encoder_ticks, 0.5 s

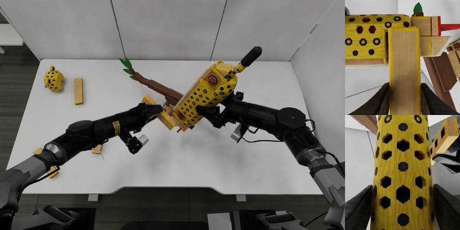R joints 8 78 -50 79 47 97, 314 -103 290, 47 79 -39, -77 58 26, 62. L joints -26 81 -41 70 -31 46, 307 44 239, 50 -78 -37, -8 39 -92, 31. Camera 4 -2 856, 43 -1 -90, 2 -100 2
2143,2933,1476,2948,2584,3152,62,1754,2973,1584,2842,1693,2573,31

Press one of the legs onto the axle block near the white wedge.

2143,2933,1476,2948,2584,3152,21,1740,3010,1559,2809,1695,2599,0
